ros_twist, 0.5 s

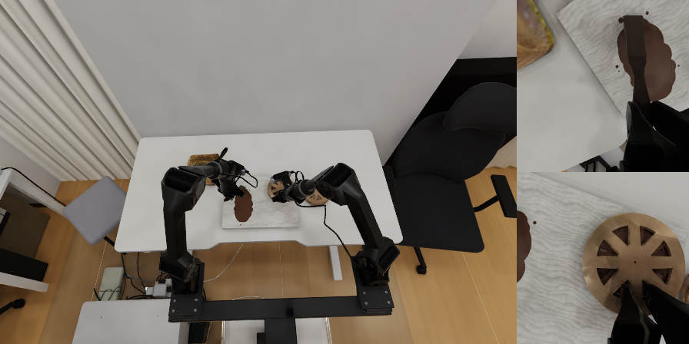R 345 -60 54, 40 12 -91, 32 -95 2, 22. L 317 176 126, -1 2 -100, -54 -84 -1, 20. Camera -189 45 1166, 51 1 -86, -3 -100 -3

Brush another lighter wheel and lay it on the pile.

right_twist: {linear: {x: -0.015, y: -0.110, z: 0.027}, angular: {x: 0.04, y: -0.01, z: -0.41}}
right_gripper: {position: 0.021}
left_twist: {linear: {x: 0.000, y: 0.000, z: 0.000}, angular: {x: 0.00, y: 0.00, z: 0.00}}
left_gripper: {position: 0.000}
